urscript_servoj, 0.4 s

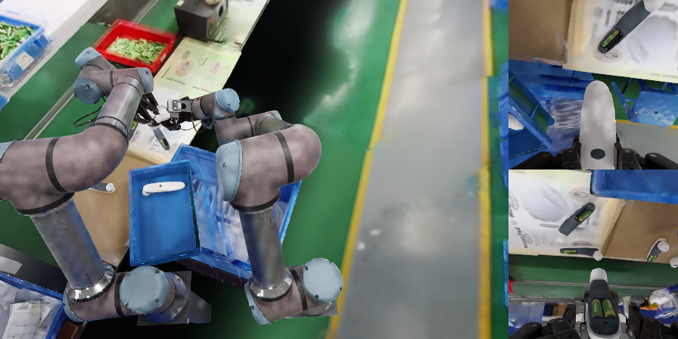R joints 104 -58 101 -171 -43 -42, 606 248 291, 25 81 -53, -96 29 -1, 60. L joints 95 -61 81 -98 -119 115, 619 290 263, -15 -51 -85, 96 -29 0, 33. Camera -127 -50 1181, 49 -2 -87, -5 -100 0
servoj([1.8159, -1.0108, 1.7550, -2.9909, -0.7578, -0.7276]) # right
rq_move(82) # right
servoj([1.6494, -1.0680, 1.4213, -1.7137, -2.0841, 2.0052]) # left
rq_move(159) # left

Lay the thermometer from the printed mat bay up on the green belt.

servoj([1.8285, -0.9913, 1.7384, -3.0036, -0.7664, -0.7140]) # right
rq_move(198) # right
rq_move(255) # left
